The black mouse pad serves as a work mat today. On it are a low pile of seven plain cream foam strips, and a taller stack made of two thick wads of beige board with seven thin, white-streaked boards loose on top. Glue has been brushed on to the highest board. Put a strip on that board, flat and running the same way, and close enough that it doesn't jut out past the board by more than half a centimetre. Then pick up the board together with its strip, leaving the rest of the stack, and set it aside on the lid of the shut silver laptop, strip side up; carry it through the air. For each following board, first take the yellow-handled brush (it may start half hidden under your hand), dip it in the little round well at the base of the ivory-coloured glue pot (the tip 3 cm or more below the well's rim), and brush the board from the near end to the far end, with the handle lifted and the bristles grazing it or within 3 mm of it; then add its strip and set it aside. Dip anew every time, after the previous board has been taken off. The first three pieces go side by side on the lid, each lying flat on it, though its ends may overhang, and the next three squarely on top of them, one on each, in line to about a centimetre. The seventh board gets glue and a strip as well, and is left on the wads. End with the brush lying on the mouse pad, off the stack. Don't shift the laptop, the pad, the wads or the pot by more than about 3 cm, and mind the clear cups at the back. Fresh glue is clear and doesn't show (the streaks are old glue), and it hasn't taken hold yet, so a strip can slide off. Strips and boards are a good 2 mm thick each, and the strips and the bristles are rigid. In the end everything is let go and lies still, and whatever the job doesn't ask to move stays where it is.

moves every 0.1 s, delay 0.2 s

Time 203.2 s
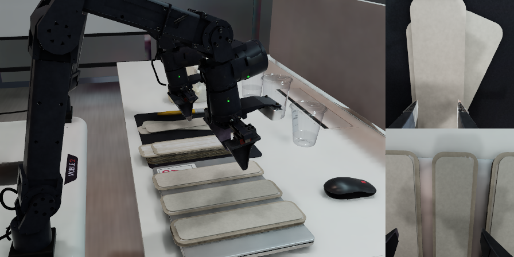C525 R522601428523597506526499404080 L497618524524597508532500405039

L498508499
L498507499
L499506499
L499507500
L498507500
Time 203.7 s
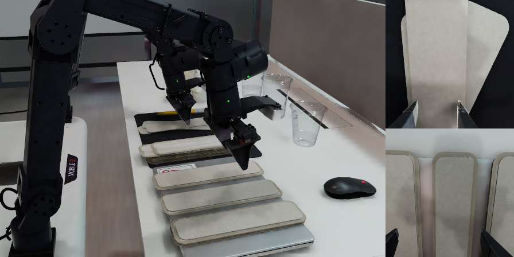C525 R522601428523597506526499404080 L496620523525596508532499405039

L498506500
L498504500
L498504500
L498504500
L498504500
L498503500
L498503500
L498503500
L498502500
L498502500
L499502500
L499502500
L499502500
L499502500
L499502500
L499502500
L499502500
L499502500
L499499500
L499497500
L499498500
L498498500
L499498500500500501534
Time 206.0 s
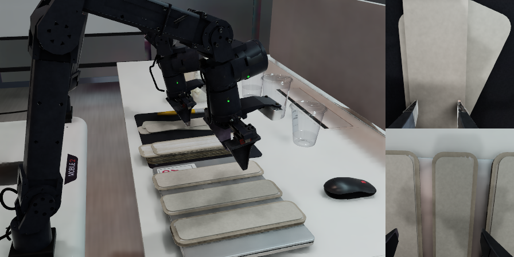C525 R522601428523597506526499404080 L496621523525596508532500405039

L498498500500500501534
L498498501500500501520
L498498501
L502497500
L502497499
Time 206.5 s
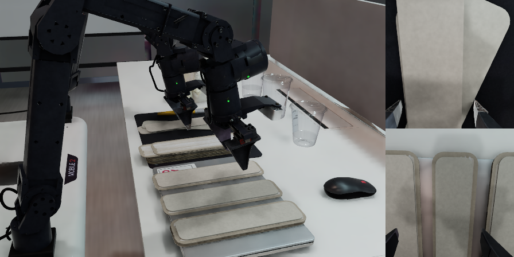C525 R522601428523597506526499404080 L495622523523597508532500405072

L502497499
L502497500
L502498500
L501499500
L501501500
L501502500
L501503500
L500503500
L499503500
L499503500
L500502500
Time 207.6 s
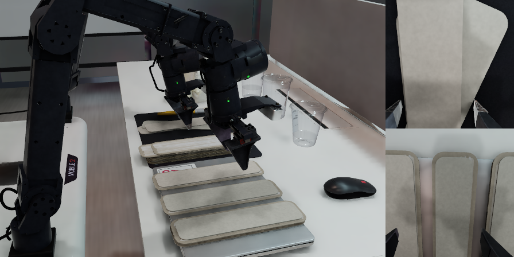C525 R522601428523597506526499404080 L496621523524597508532500405072

hold
hold
L500502500500500500480
L500501500501500500480
L500501500500500500489
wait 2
